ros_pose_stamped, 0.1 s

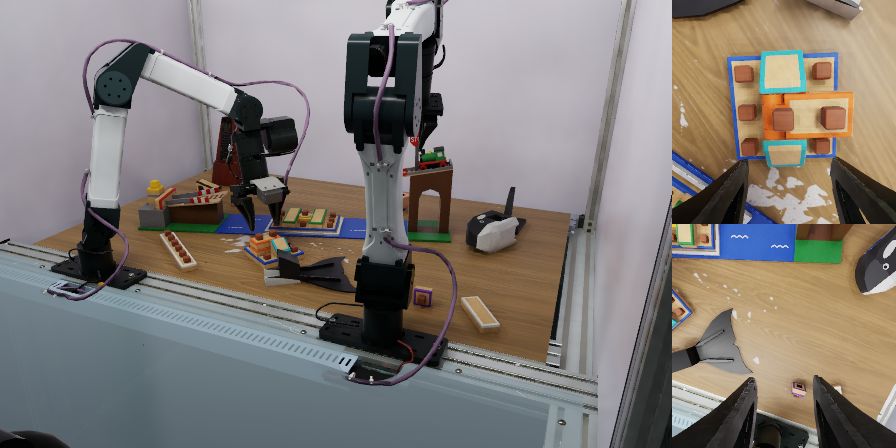R 255 -257 263, 27 12 -95, 35 -94 -2, 35. L 225 48 70, -12 -23 -97, -85 53 -2, 53. Camera -722 -550 503, 85 38 -37, 41 -91 0
right_pose: {position: {x: 0.2548, y: -0.2574, z: 0.2629}, orientation: {x: -0.973, y: -0.177, z: -0.146, w: 0.036}}
right_gripper: {position: 0.0345}
left_pose: {position: {x: 0.2254, y: 0.0483, z: 0.0700}, orientation: {x: 0.480, y: -0.868, z: 0.070, w: 0.110}}
left_gripper: {position: 0.0527}

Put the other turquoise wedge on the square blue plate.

right_pose: {position: {x: 0.2549, y: -0.2575, z: 0.2630}, orientation: {x: -0.973, y: -0.176, z: -0.146, w: 0.036}}
right_gripper: {position: 0.0346}
left_pose: {position: {x: 0.2254, y: 0.0432, z: 0.0522}, orientation: {x: 0.485, y: -0.865, z: 0.063, w: 0.114}}
left_gripper: {position: 0.0529}
